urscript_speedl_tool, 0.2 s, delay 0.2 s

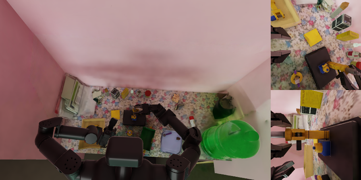R 7 1258 371, -92 40 7, -7 0 -100, 43. L -172 1256 221, 10 88 46, 90 12 -42, 29. Camera 1399, 0 92 40, 100 -1 0

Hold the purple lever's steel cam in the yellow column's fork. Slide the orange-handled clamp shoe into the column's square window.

speedl(in_tool([0.040, 0.029, -0.076, 0.25, 0.08, 0.67]), a=5) # right
rq_move(153) # right
speedl(in_tool([-0.099, -0.023, 0.015, 0.08, -0.62, 0.26]), a=5) # left
rq_move(191) # left
